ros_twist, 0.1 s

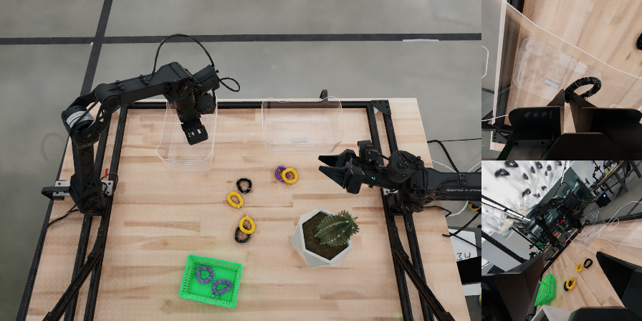R 58 -202 206, 25 97 0, 67 -17 -72, 80. L 229 172 103, -2 0 -100, -92 -38 2, 7. Camera -298 -3 1024, 41 2 -91, 0 -100 -2

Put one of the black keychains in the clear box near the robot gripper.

right_twist: {linear: {x: 0.000, y: 0.000, z: 0.000}, angular: {x: 0.00, y: 0.00, z: 0.00}}
right_gripper: {position: 0.080}
left_twist: {linear: {x: 0.014, y: 0.017, z: -0.124}, angular: {x: -0.01, y: -0.05, z: -0.01}}
left_gripper: {position: 0.000}
